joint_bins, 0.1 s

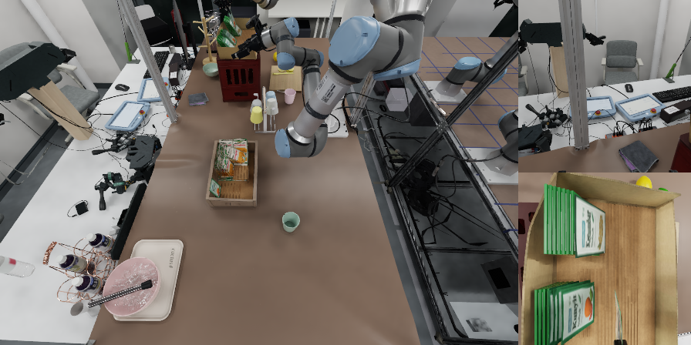R joints 81 -31 86 -164 135 82, 605 -413 484, -34 0 -94, -94 0 34, 1. L joints -27 -140 -117 -93 -56 -49, 536 0 456, 85 -24 -46, -27 -96 -1, 88. Camera 382 1113 1013, 2 -57 -82, -100 -3 -1

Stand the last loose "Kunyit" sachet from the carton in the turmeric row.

128 128 128 128 128 128 0 125 136 130 121 123 126 254
